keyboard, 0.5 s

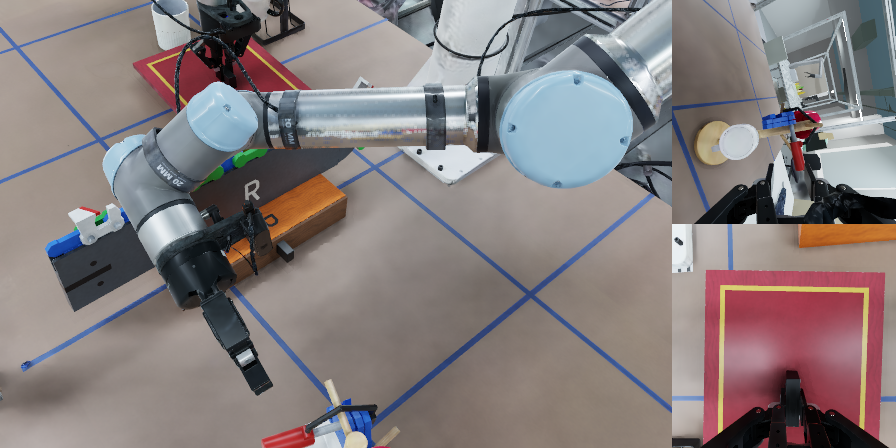R -181 833 1149, 4 100 0, -80 3 -60, 19. L -41 646 338, 55 28 -79, -3 -94 -35, 44. Camera 904, 5 75 66, 100 -7 0

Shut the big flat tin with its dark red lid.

R> d3 w3 x19 L> x1
